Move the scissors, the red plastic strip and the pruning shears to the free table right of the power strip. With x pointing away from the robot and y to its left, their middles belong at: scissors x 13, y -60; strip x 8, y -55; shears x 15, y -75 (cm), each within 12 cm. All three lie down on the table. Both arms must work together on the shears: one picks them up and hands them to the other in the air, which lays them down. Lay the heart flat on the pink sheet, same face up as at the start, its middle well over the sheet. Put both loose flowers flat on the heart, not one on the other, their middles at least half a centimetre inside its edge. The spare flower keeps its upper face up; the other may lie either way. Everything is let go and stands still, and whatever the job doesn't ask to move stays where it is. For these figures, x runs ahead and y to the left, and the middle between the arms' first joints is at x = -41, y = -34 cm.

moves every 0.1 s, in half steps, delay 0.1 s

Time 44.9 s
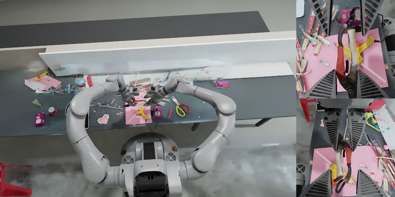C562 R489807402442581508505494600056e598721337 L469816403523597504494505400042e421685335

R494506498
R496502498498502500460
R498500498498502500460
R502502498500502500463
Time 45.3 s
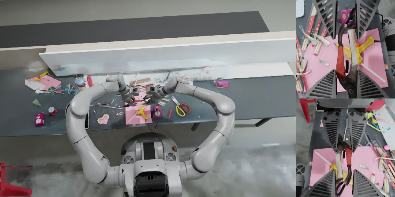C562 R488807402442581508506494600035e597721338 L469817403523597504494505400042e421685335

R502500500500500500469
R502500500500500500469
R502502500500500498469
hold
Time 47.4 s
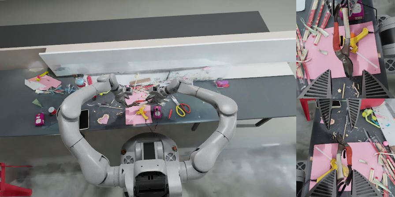C562 R494808402443582508506494600032e601721335 L457811400523597503494505400065e412681330

R574504510 L435510469
R574502512e534520466 L439508471
R576502512e532524466 L439508471
R578508508 L439510471
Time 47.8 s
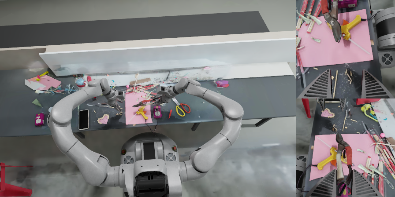C562 R508809403443582508505493600032e606723330 L444813394523597503494505400065e404680324

R550506506 L463504482
R550504508500506504490 L463504480
R564508505500506504490 L449510471
R580512508500508502490 L438512467
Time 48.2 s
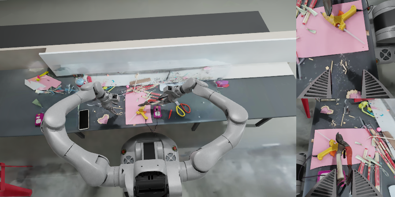C562 R519810404442581509507494600032e611726325 L434815389523597504494505400065e397681319

R550508504 L463504480
R550508504500506504490 L465508482500494500500
R564510503500510506490 L451516478500490504500
R582516506500514504490 L437520475500488504500
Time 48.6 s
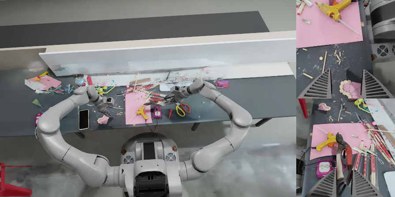C562 R530811405441580512511493599032e615727319 L425817384523597504496505400065e392682314

R554510505500508502490 L459510486500492502500e471516477
R552510505500510504490e513520471 L468512490498486504506e479518485
R562512505502514508490e518522459 L469522486496480506506
R580520502500518508490 L461530484496478508500
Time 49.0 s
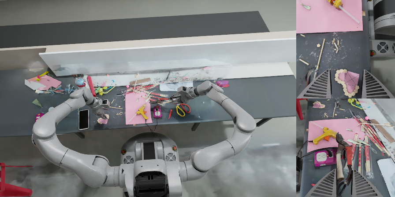C562 R542813407440578516517493598032e618730313 L417820382520598505505504400068e387684310

R554514503500512504490 L477520489496486506500
R550510504502516506490 L483518489496484506500
R560512503501520510490 L482520493496480506500e498512506
R576518502501524510490 L478522495496478508500e498514510
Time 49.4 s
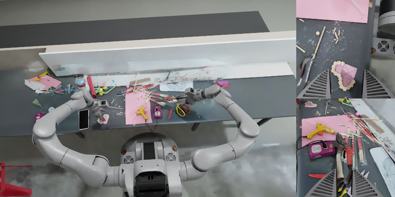C562 R553815407439576523528493596032e621732306 L412823381515599505517503402070e387685310

R552512503502516506490 L486520491496486504500
R552512503502516508490 L488520491496486506507
R562512507501522510490 L486520495496480506507
R580520506501526510490 L480524493494476508500
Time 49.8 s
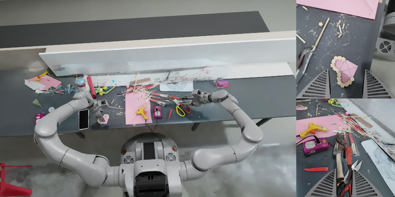C562 R564817408438572532539494592032e623734299 L409827380511599505529501404073e387687312

R578520504501526510490 L478524495494476508500
R580522504501526510490 L478524495496478510500
R577504516505524510490 L480524493496480510500
R575492528510522508490 L484520493496484506505
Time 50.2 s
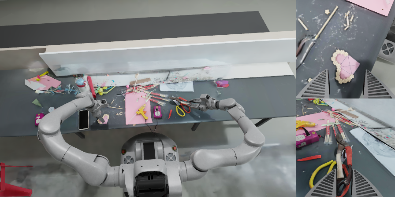C562 R579824407439568541555498584032e624735293 L406831380505600503544501410075e390689316

R575504520508520508490 L486516495496486504505
R564514511504518506490 L488512495498488504500
R560534497500514504490 L492508496498494504500
R560544493500512504490 L496504496
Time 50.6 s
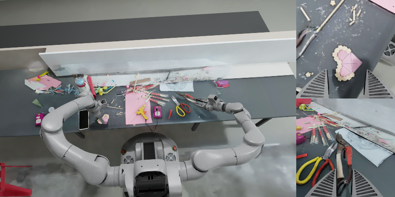C562 R592825410442563552565498576032e624735292 L404833380502600502551501414079e391690318

R545538490500506502490
R537546486
R541554488
R529546487
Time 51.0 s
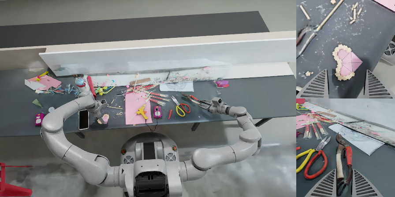C562 R600830410443561554568499573032e623737294 L404833380502600502551501414079e391691319

R508538494
R500528508
R498526506
R496520504
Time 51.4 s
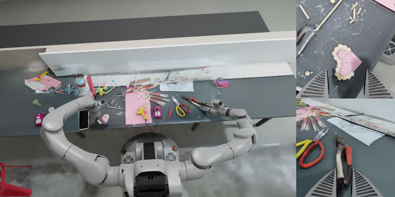C562 R603839409443562554568499573032e622742298 L404833380502600501552500414079e391691319

R498506506500502500527
R500504500500502500527e500494506
R502504496500500500525
R500500500500498500506
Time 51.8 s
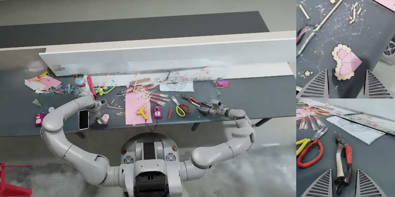C562 R602841409443562554569499573054e621743299 L404833380502600501552500414079e391691319

hold
R504502500
R504500500
hold
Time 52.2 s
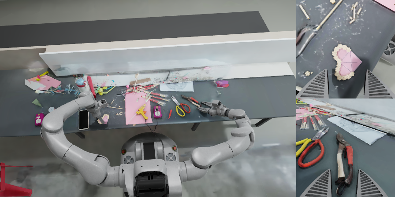C562 R602841409443562554568499573057e621742299 L404833380502600501552500414079e391691319

R504482498
R506462496
R508446498502500500508
R508444500502502500508
R506454498502502500505
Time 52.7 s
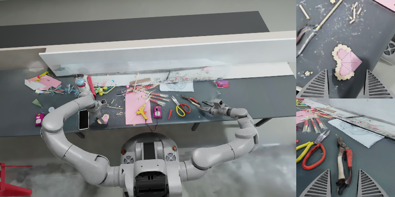C562 R603836408443562553568499573060e622739297 L404833380502600501552500414079e391691319

R506460500
R504470500
R502478498500500500507
R500482496500498500507
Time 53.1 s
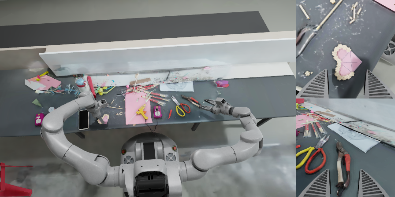C562 R605828408444562555569499573065e624736292 L404833380502600501552500414079e391691319

R500486496e502484500
R500488496e502484502
R497468514
R497472512
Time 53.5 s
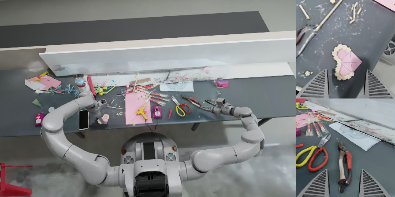C562 R606826406443563554568499573069e624734292 L404833380502600501552500414079e391691319

R498488498
R498494496
R496498496
R496500496e500490504
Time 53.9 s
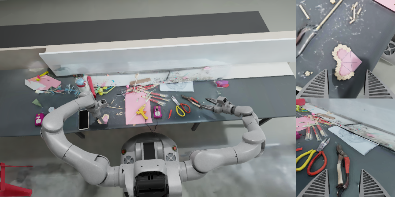C562 R606823407443562555568498573069e624733291 L404833380502600501552500414079e391691319

R496502496e500490506
R497484514
R498490510
hold
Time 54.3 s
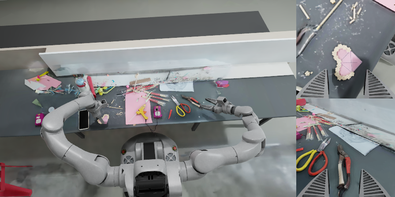C562 R605823407443562554568499573069e624732291 L404833380502600501552500414079e391691319

hold
L501512512500500500495
L503524524500500500495
L505538528500500500490
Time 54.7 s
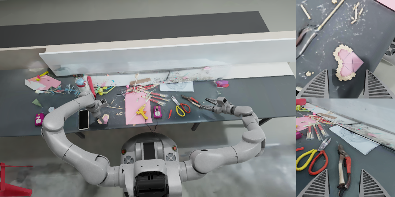C562 R605824406443562554568499573069e624732291 L403834381501600501552501415076e392692320

L505546528500500500490
L501542516500500500490
L502536504500500500490
L502524502500500498490
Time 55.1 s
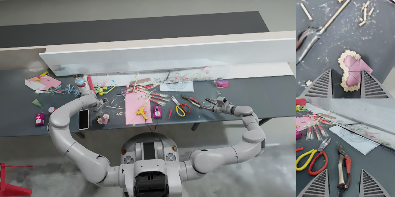C562 R605823406443562554568499573069e624732291 L404842386501600501553501415059e395696326

L502516502500500498490
L502508502500502500490
L504502502500502500490
L502502504502502500490
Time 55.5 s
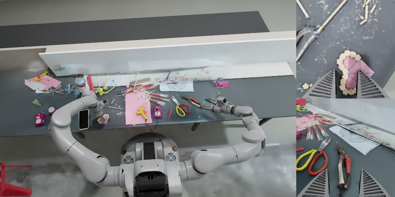C562 R605823406443562554568499573069e624732291 L404844385502600501553500415042e396698327

L500502504502500500490
L500502504502500500490
L500502504502500500490
L500502502500500500490
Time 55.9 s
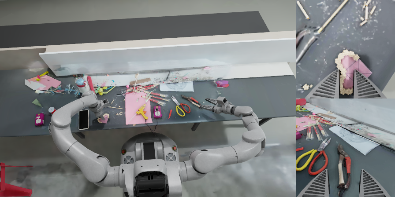C562 R605823406443562554568499573069e624732291 L404844386502600501553500415026e396698327

L500502500500502500490
L500500498500502500490
L500500498500500500492
L500500500500500500494
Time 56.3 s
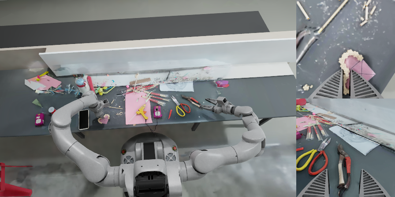C562 R605823406443562554568499573069e624732291 L404844386502600501552500415013e396698327

L498500500500500500494
L498500500500500500495
L500500500500500500495
L500482500500500500505
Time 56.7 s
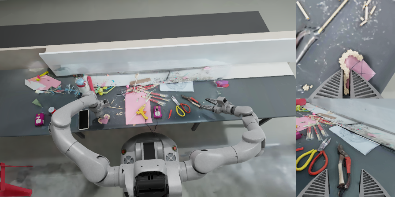C562 R605823406443562554568499573069e624732291 L404844386502600501552500415012e396698326

L498464500
L498452502
L498452504
L498470504
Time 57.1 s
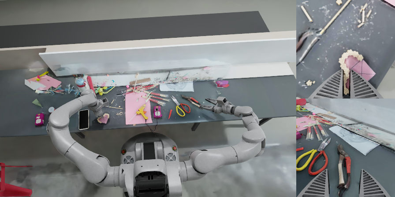C562 R605823406443562554568499573069e624732291 L404840385502600501552500415012e395695325

L496486504
L496496500
hold
hold
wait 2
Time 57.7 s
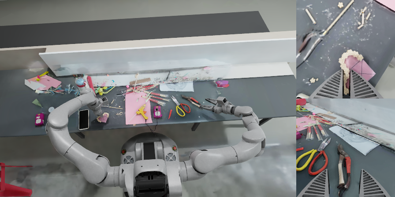C562 R605823406443562554568499573069e624732291 L404836386502600502552500415012e395693324

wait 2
L520496509
L541494518
L561492525
L565494527
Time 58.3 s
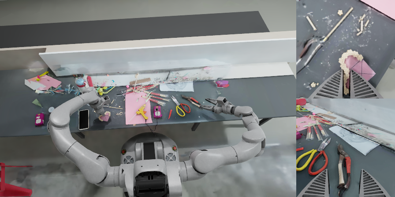C562 R605823406443562554568499573069e624732291 L409834388502600502552500415012e398693326

L565494527
L565496527
L567498529500502500500
L569498529500504500500
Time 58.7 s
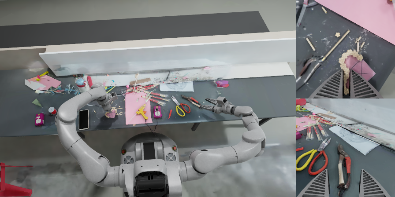C562 R605823406443562554568499573069e624732291 L421832393502600502552500415012e405693331

L543500516
L545502516498504500500
L559504523498506500500
L575504528500510500500
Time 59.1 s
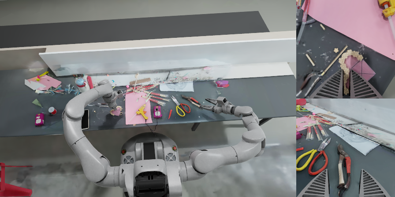C562 R605823406443562554568499573069e624732291 L432832399502600502550501413012e413694336

L549506514500506500500
L549508514498508500500
L559508523498512500500
L577510532500518498500
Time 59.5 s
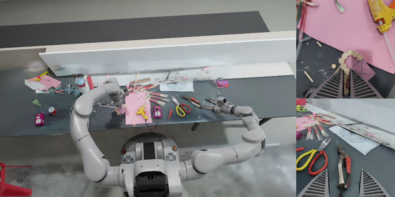C562 R605823406443562554568499573069e624732291 L442832403501600501545500411012e422696340

L553508521500512498500
L551510519500512500500
L561512525500514500500
L575514528500516498500
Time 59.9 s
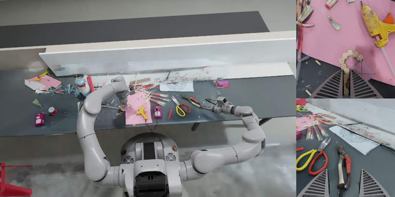C562 R605823406443562554568499573069e624732291 L452833408501600501537500407012e432699343

L557528521500514498500
L541540514500510498500
L524542503
L512540499
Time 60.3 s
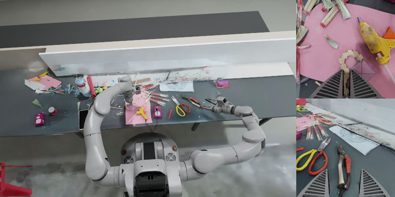C562 R605823406443562554568499573069e624732291 L461837412502600501530501405012e441705345

L506530500
L504522500
L504512502502502500515
L504506502502502500515
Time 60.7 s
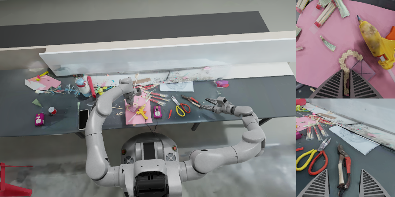C562 R605823406443562554568499573069e624732291 L462843411502600501530500404014e442709345

L504504500500500500511
hold
hold
hold
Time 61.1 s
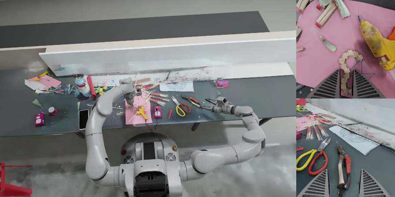C562 R605823406443562554568499573069e624732291 L462844412502600501529501404025e442709345

hold
L502482500
L502462500
L500450502
L502450502
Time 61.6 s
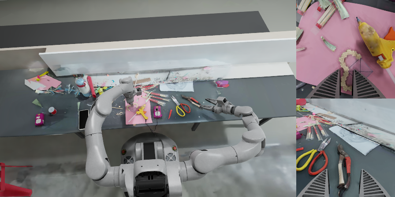C562 R605823406443562554568499573069e624732291 L462840411501600501529501404025e442707345

L502468500
L502486500
hold
hold
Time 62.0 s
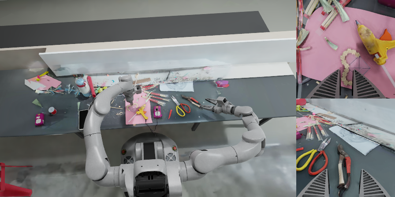C562 R605823406443562554568499573069e624732291 L462835412501600501529501404025e441703345

hold
L496496500500492498500
L490496500500484498500
L478496501502474498500
L472496499502466498500
L464498496500462500500
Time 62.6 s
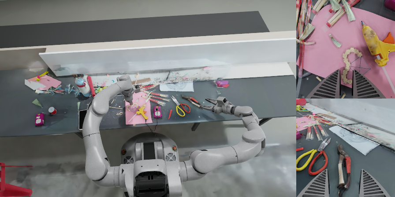C562 R605823406443562554568499573069e624732291 L460834412503600502542501409025e438703344

L464498496500460500500
L464498498502460498500
L464498496502460498500
L462500494500460498500
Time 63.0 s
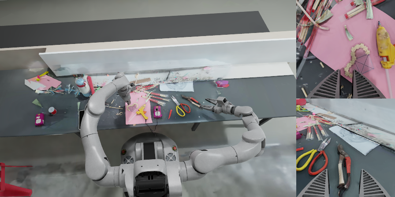C562 R605823406443562554568499573069e624732291 L455832412504600505565501424025e433703344

L462500494500460500500
L460502496500460500500e480498497
L460502494500460498500e482494495
L460494504504462500500
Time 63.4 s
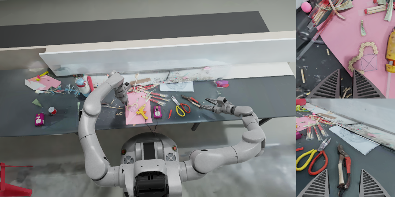C562 R605823406443562554568499573069e624732291 L450833411504600505584500445025e428704343

L462490508504462500500
L466502500502470500500
L466514498502478500500
L480514501502488500500e502494498
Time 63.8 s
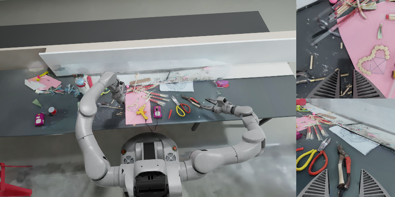C562 R605823406443562554568499573069e624732291 L443832412503600508594500466025e423704342

L490512501e516490503
L501498514
L504502508
L496508504
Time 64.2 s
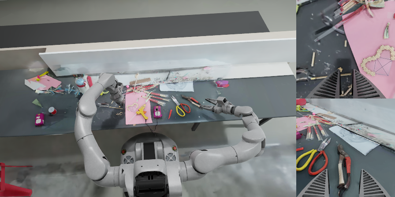C562 R605823406443562554568499573069e624732291 L441834411503600509595500469025e423703342

L492510504
L492512502e514498503
L492510502e516496503
L503500510
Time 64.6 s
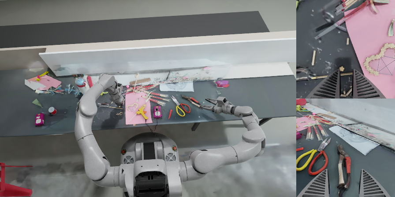C562 R605823406443562554568499573069e624732291 L440836411502600508595501469025e424703343

L502504506
L498508504
L494510502
L492510502
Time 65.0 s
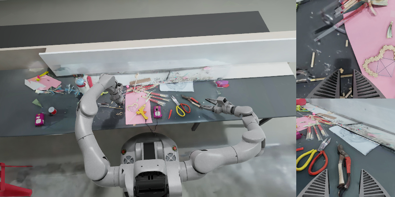C562 R605823406443562554568499573069e624732291 L440836412503600509595500469025e425703343

L492510502e512500503
L492512502e514500503
L502504508
L502502506
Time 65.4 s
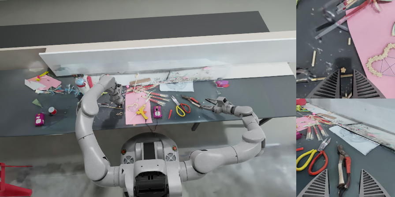C562 R605823406443562554568499573069e624732291 L439838411502600508595500469025e426703343

L500502504
hold
hold
hold
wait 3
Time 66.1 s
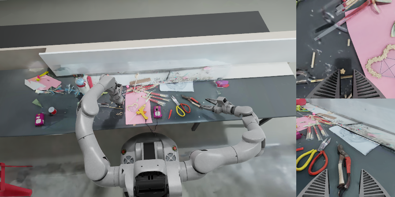C562 R605823406443562554568499573069e624732291 L439838412502600509595500469025e427703343

hold
L494508508500500498496
L489514513
L490514509502500500500
L496516502
L498516500
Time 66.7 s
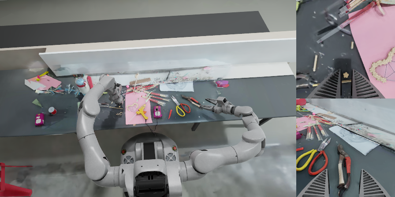C562 R605823406443562554568499573069e624732291 L438840414503599510595500469021e428705344

L498514500
L498508502
L498508500
L498510500
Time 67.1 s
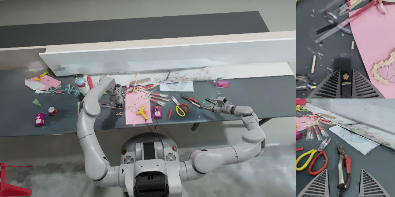C562 R605823406443562554568499573069e624732291 L438843414503599510595500469021e428707344

L498510500
L498508500
L498508500
L498506500
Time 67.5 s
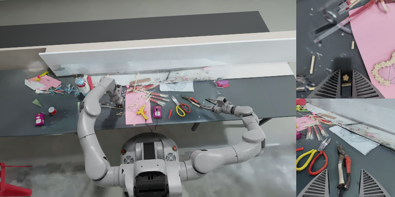C562 R605823406443562554568499573069e624732291 L438844414503599510595500469021e428708344

hold
hold
hold
L498500500500500500495
L498500500500500500495
